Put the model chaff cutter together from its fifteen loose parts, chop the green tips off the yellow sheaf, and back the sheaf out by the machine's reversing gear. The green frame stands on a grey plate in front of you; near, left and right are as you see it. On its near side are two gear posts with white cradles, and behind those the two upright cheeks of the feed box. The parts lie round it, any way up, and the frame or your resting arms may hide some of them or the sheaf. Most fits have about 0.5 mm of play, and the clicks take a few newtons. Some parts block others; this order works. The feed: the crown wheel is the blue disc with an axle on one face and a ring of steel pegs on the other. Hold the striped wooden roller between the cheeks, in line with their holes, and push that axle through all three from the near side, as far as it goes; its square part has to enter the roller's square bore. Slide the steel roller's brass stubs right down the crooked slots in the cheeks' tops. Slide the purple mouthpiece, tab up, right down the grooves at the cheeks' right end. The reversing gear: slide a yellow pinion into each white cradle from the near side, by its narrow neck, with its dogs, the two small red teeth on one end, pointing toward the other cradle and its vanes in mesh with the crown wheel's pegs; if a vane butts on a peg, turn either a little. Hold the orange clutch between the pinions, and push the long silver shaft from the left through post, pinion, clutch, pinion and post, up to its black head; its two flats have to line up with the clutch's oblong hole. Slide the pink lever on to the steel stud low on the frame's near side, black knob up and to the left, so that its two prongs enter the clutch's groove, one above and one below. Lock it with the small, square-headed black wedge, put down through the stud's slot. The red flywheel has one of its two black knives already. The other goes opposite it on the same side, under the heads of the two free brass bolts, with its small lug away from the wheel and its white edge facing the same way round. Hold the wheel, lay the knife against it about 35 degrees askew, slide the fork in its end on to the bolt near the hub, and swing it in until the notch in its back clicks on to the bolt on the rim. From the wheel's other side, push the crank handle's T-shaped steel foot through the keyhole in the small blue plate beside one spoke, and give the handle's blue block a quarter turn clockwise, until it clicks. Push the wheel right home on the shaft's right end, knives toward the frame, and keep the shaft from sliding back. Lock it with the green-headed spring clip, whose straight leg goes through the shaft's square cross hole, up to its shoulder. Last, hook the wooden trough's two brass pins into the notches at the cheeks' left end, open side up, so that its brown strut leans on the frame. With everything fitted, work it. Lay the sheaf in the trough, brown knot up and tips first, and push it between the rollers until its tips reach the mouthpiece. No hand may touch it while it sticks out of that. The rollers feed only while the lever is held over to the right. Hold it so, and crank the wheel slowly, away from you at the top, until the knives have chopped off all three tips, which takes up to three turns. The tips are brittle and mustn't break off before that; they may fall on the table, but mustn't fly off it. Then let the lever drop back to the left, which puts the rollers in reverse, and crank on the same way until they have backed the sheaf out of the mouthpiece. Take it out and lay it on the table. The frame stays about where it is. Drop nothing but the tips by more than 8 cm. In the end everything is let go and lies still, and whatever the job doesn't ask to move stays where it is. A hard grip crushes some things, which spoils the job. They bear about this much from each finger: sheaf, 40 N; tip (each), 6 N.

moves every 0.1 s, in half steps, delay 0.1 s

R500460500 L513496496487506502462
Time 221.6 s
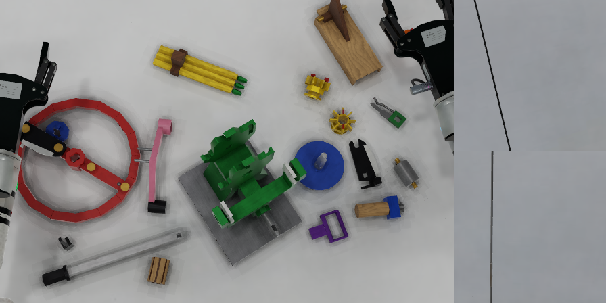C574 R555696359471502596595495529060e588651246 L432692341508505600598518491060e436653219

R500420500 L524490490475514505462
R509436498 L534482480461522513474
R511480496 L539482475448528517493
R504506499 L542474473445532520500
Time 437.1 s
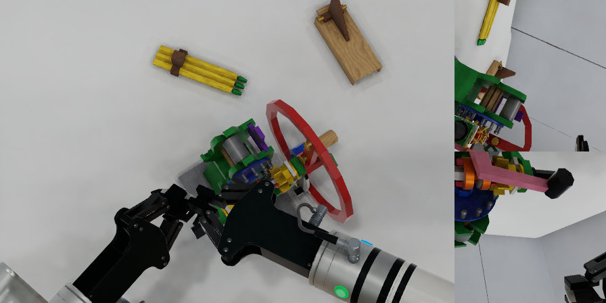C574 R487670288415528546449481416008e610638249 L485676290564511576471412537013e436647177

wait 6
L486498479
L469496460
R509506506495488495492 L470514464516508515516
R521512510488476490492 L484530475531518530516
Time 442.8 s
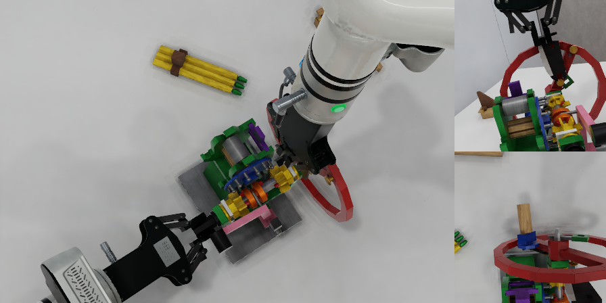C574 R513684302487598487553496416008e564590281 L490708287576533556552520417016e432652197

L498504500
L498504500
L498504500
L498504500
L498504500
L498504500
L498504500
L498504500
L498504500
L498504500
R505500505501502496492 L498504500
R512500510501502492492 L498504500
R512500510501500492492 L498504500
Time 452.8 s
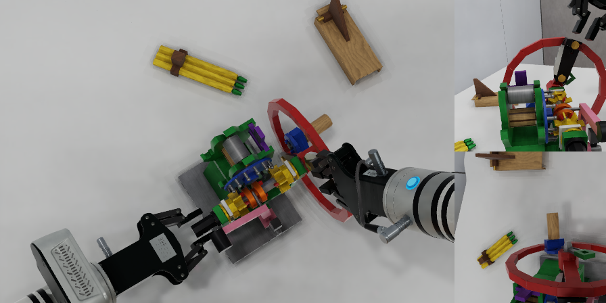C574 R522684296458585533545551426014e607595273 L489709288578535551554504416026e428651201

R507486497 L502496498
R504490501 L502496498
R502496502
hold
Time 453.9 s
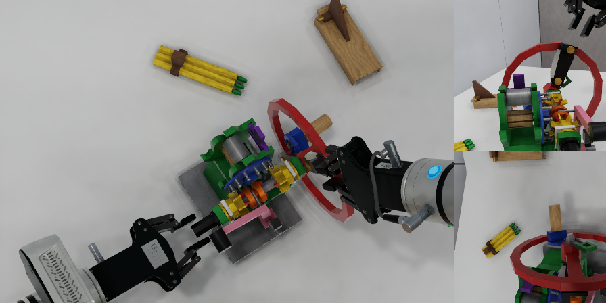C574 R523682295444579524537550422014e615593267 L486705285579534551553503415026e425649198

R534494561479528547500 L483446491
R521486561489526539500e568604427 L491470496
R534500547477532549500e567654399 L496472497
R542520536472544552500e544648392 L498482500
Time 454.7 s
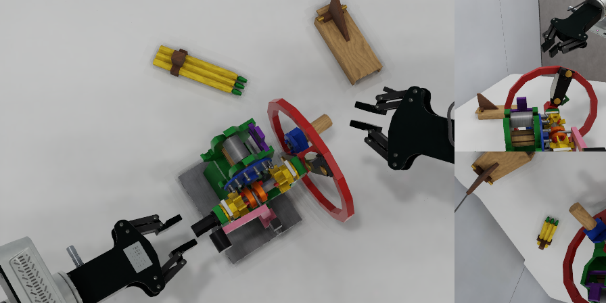C574 R534682316425544548466537413014e626625239 L484696283579534551553503415026e420644194

R530550546483560525540
R529546544484560521532
R529548544483562517514
R528552548476556510505
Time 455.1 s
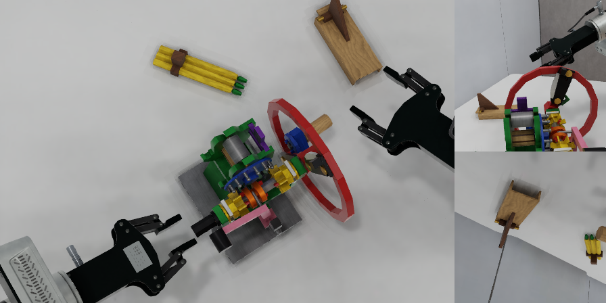C574 R541693326446542573426519435057e621634236 L484696283579534551553503415026e420644194

R527552554471552505500
R530558558459534492500
R526568556445516488500
R528540560460504487500
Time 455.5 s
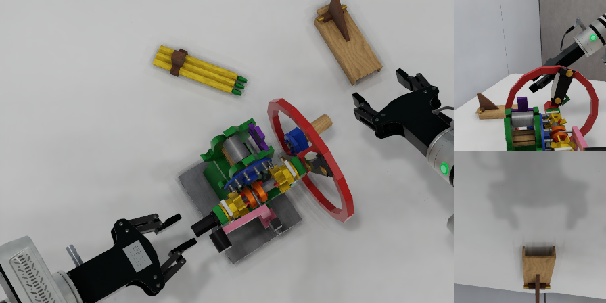C574 R546710333466568565412500453058e614627254 L484696284579534551553503415026e420644194

R520516557473500491500
R509508530487500496500
R500488524
hold
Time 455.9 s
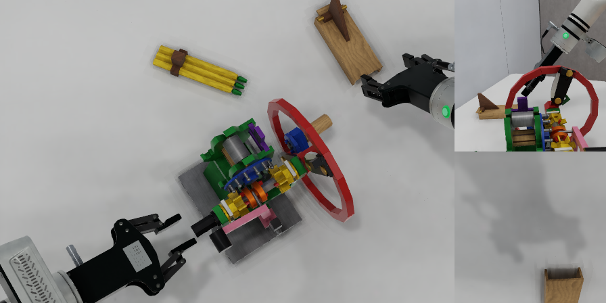C574 R549712340470576557411499454058e607614270 L484696284579534551553503415026e420644194

hold
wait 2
R497520506
R494540511
R491550515
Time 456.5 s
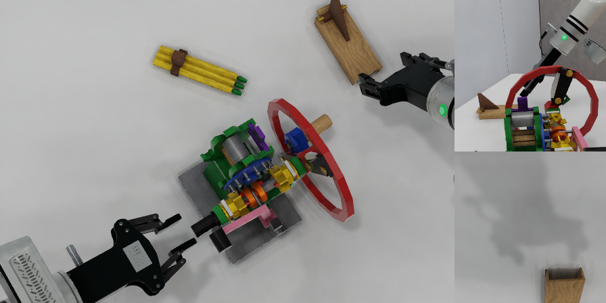C574 R548716341470576557411499454058e605616270 L484696284579534551553503415026e420644194

R490548510
R492538511
R493522505
R495516507
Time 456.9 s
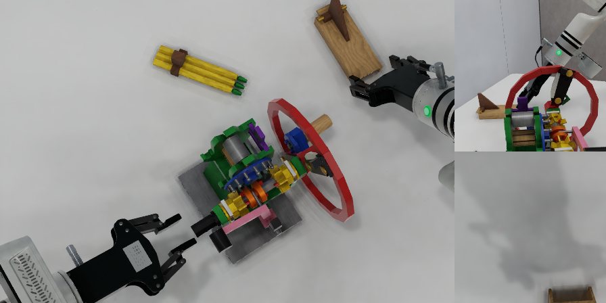C574 R547723343470577557411499454058e599622271 L484696284579534551553503415026e420644194

R494516511
R496514511
R494512509
R495510507
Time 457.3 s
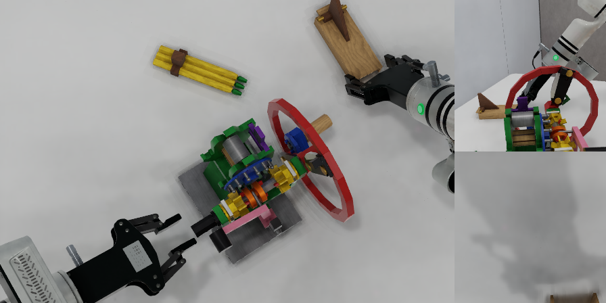C574 R546726345470577557411499454058e596624271 L484696284579534551553503415026e420644194

R495510507
R494510509
R497508508
R497504504500500500460e497510495
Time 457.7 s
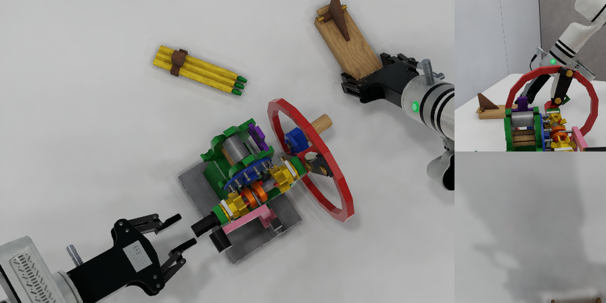C574 R545728347470577557411499454058e593626271 L484696284579534551553503415026e420644194

R500502502500500500460
R504504499498504502460
R506502499498502500460
R506502499498502500460
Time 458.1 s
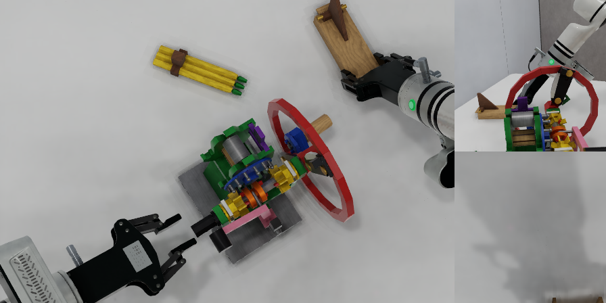C574 R544728347469577556412499453047e593626271 L484696284579534551553503415026e420644194

R506504499
R506504499
R504502499
R504502499
R504502499
R504502499
R504502499
R504502499
R504502499
R504502499
R504502499
R504502499
R504502499
R502476498 L505496505494494491530
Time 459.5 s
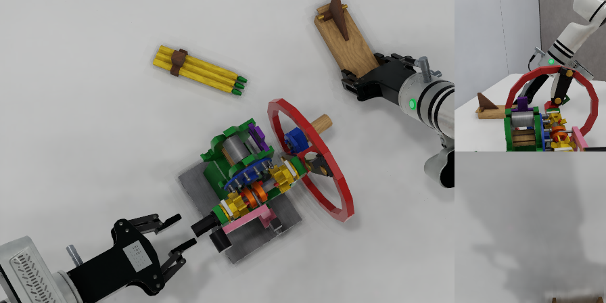C574 R544728347469577556411499454047e594624272 L484696284579534551553503415026e420644194

R502450498500500502490 L510490510485488481530
R478412486496506522490 L517484517476480467519
R463392471489512539490 L520482524467476457500
R458390454485512546490 L522482524466474455500
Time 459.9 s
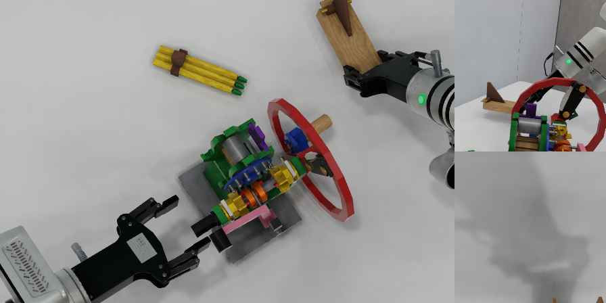C574 R541714342462575554410484459047e603618270 L486693287579526556562476425055e423646194

R460390454485514548490 L524480527468474455500
R455392447484516552490 L522480524466472453500
R453394445484516552490 L522480526466472453500e514506490
R452400438482516552490 L522478526466474455500e512504490
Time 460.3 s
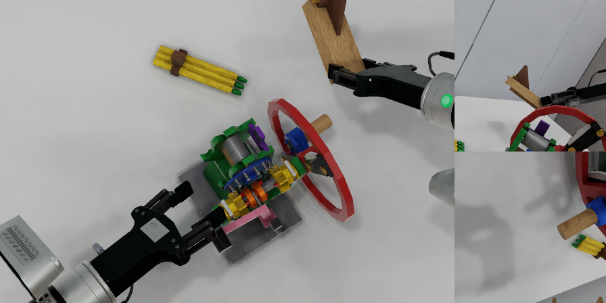C574 R532693331443564551419448474047e616613263 L491689293573515566560439448055e428649192

R450402438482516554490 L520480524466474455500
R449404436482516554490 L522478524468472455500
R449404436482516552490 L524478525466472455500
R444422431482516556490 L522476526466474455500e516504489
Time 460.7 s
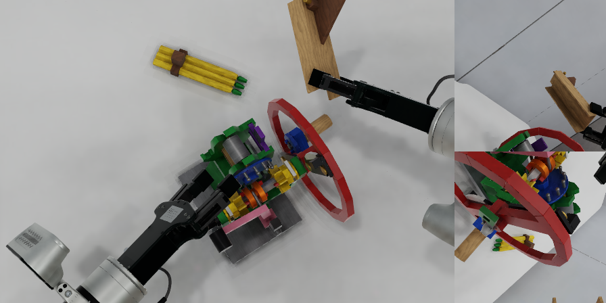C574 R522673319428546552442419492047e623622248 L495685298564512576542412479055e432650189

R442438430481518560490 L520476526468474455500e516504493
R446494437478520563490 L520478526466472455500
R449538446478520565490 L522478526466472453500
R468562462480518551490 L516480521474478463500
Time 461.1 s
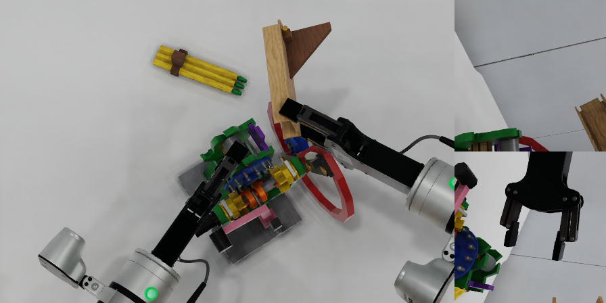C574 R511672305420522556481403512047e619639230 L499681303552513585512401508055e436652188

R476546477488516541490 L513486517481484472500
R487520494496508522490 L507492507488492486500
R496500501501502506490 L502494502
R501488506
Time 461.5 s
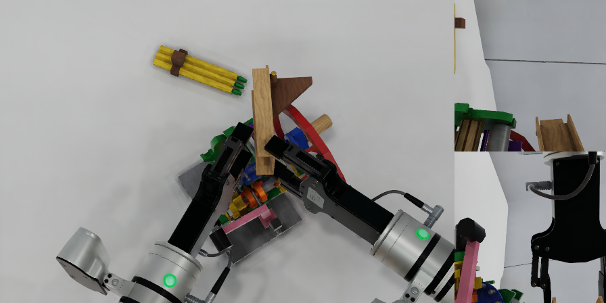C574 R508679302421513560498402519047e612647223 L501679305547515587499402518055e440653187

R499490506
R499490506
R499490504
R500492502
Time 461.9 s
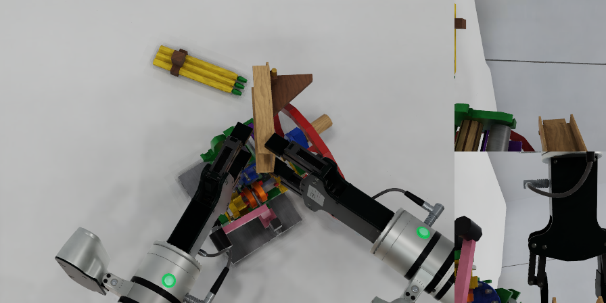C574 R508678302421512560499402518047e612647223 L501679305547515587499402518055e440653187

R500496502
hold
hold
hold
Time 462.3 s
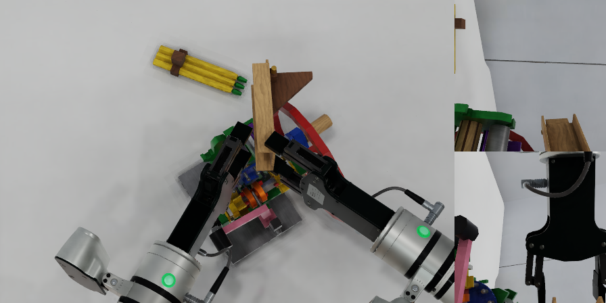C574 R508678302421511560499401517047e612647223 L501679305547515587499402518055e440653188

hold
L508504514
L514506525498500502500
L516504525
L514500521498500502500
L511504516
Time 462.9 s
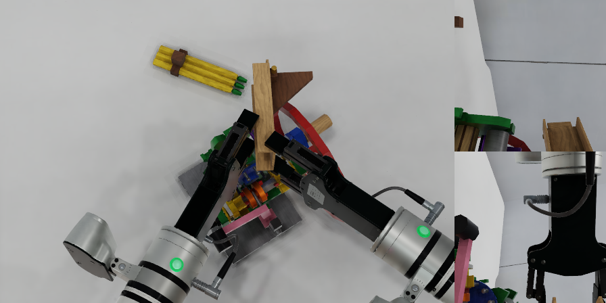C574 R508678302421511560499401517047e612647223 L503680310547517587500402519055e441654192

L510502514
L508502514
L506502509498500500500
L506502509
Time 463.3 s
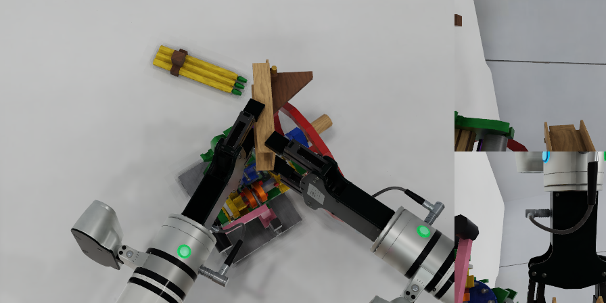C574 R508678302421511560499401517047e612647223 L504680313547518587500402520055e441655195

L508502512
L506502509
L506502503500500500460
L502502500500500500460
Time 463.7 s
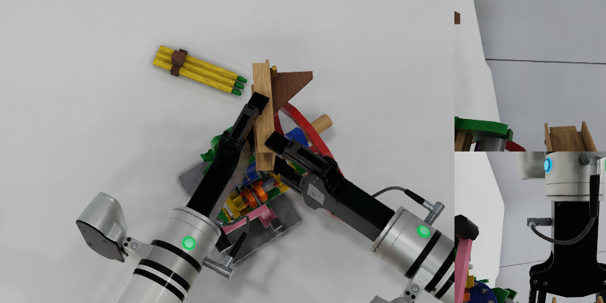C574 R508678302421511561499401517047e612647223 L505681314547518586500402520047e442656196

L502500500500500500460
L500502500500500500460
L500502500500500500460
hold
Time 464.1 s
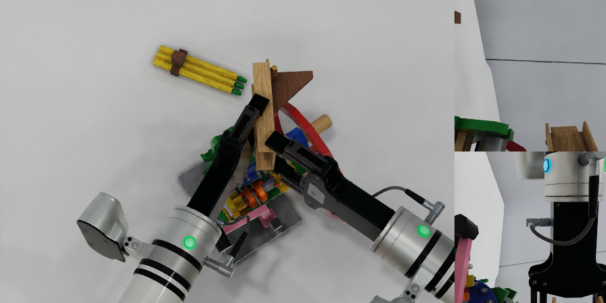C574 R508678302421511561499401517047e612647223 L505681314547518586500402520047e442656196

hold
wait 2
R500498500500500500514
R500498500500500500508
R500498500500500500506
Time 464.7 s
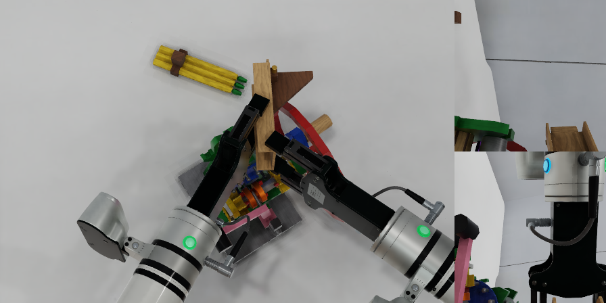C574 R508678302421511560499401517054e612647223 L505681314547518586500402520047e442656196

hold
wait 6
R517498487
R533496474
R536498472 L489492494506510509490
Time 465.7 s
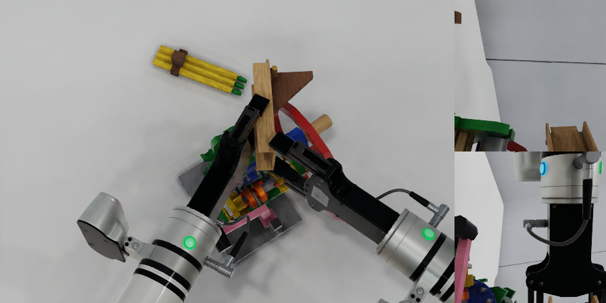C574 R511677300421511560499401517054e614645222 L505681314547518586500402520047e439655197

R531498477 L477486490513518519490
R517498487 L460478485522528533490
R507500495 L451472479529536542490
L443478477532538547490
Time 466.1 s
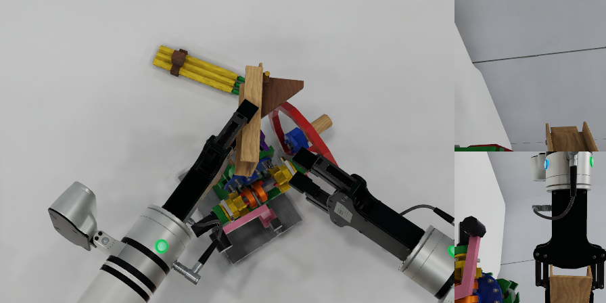C574 R515677297421512561498401517054e618642219 L498677311559516579522402504047e425648201

L443484477532540547490
L441500479530540546490e421428540
L439508481530538546490
L440522481529536544490
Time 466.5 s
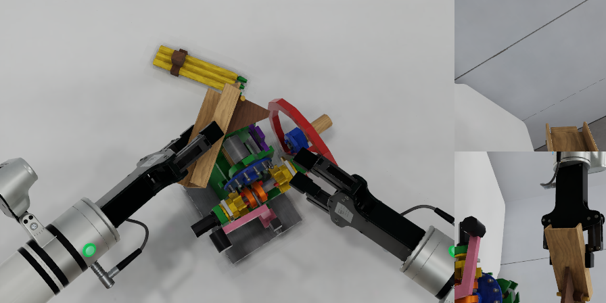C574 R515677297421512561499401517054e618642219 L487675306573521565548417472047e410636208

L441534479531538544490
L449542480531536544490
L455546481532534545490e487472540
L473548483532532545490e490478533
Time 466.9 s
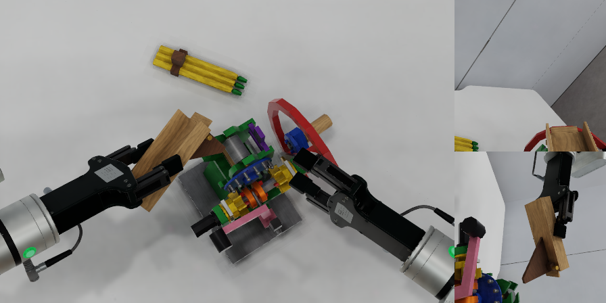C574 R515677297421512561499401517054e618642219 L477684301580533550560446440047e405630214

L484548485532530545490
L509550483537528543490
L523554486539522544490
L528542489530516534490
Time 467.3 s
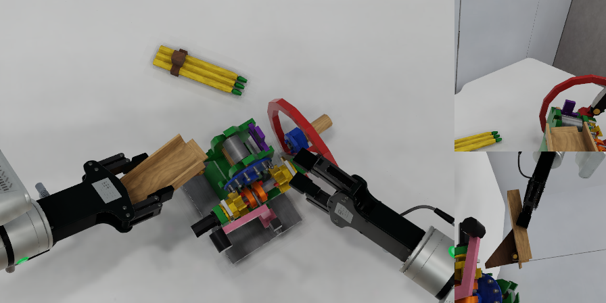C574 R515677297421512561499401517054e618642219 L477694298576546545557486419047e404628216

L522532492522512524490
L511516498512506512490
L505506497
hold
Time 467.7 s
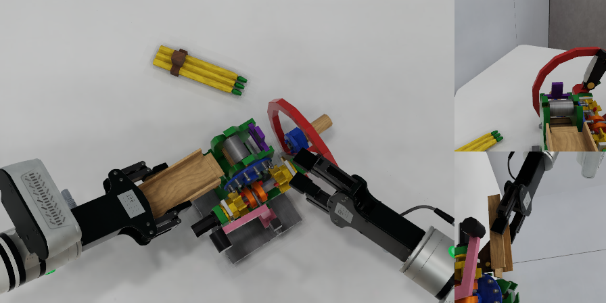C574 R515677297421512561499401517054e618642219 L480698297573550546553500415047e405630215

Le497494506
Le497492506
L497498504
hold
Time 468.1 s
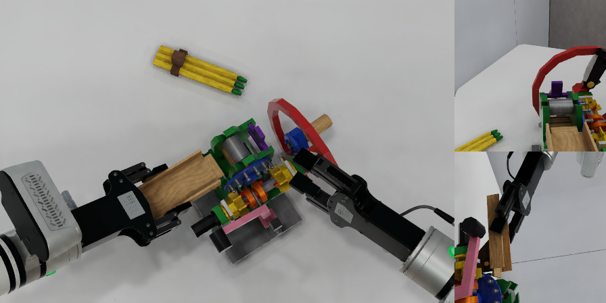C574 R515677297421512561499401517054e618642219 L480698297573550546553500416047e405629216

hold
hold
hold
hold
